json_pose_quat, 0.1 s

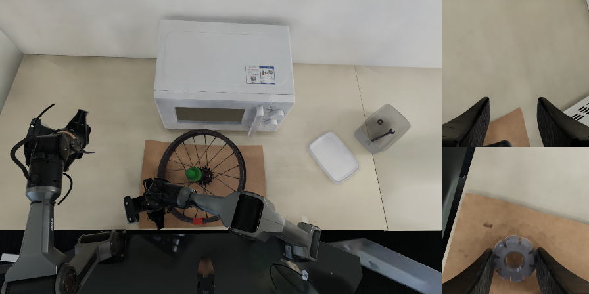R 115 182 36, -8 25 -97, 95 30 0, 38. L 284 350 255, 44 14 -89, 86 -34 37, 41. Camera 17 2 984, 32 -6 -95, -1 -100 6
{"right": {"position": [0.115, 0.182, 0.036], "rotation": [0.106, -0.587, -0.799, -0.075], "gripper": 0.038}, "left": {"position": [0.284, 0.350, 0.255], "rotation": [0.074, 0.788, 0.568, 0.223], "gripper": 0.041}}

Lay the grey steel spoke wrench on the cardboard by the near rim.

{"right": {"position": [0.116, 0.179, 0.019], "rotation": [0.108, -0.595, -0.793, -0.066], "gripper": 0.000}, "left": {"gripper": 0.042}}
